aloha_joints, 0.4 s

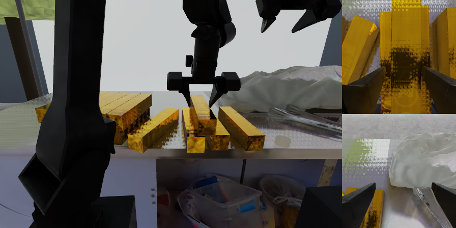R joints -1 70 75 -45 1 1, 352 -229 290, 77 -2 -64, -2 -100 0, 86. L joints -42 103 76 -47 -12 -36, 312 -7 89, 34 -2 -94, -8 -100 0, 55. Camera -177 107 231, 94 -6 -33, -6 -100 0
[-0.727, 1.789, 1.321, -0.828, -0.206, -0.623, 0.64, -0.012, 1.218, 1.303, -0.777, 0.009, 0.010, 1.00]

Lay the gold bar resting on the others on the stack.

[-0.728, 1.795, 1.305, -0.805, -0.207, -0.624, 0.59, -0.012, 1.218, 1.303, -0.777, 0.009, 0.010, 1.00]
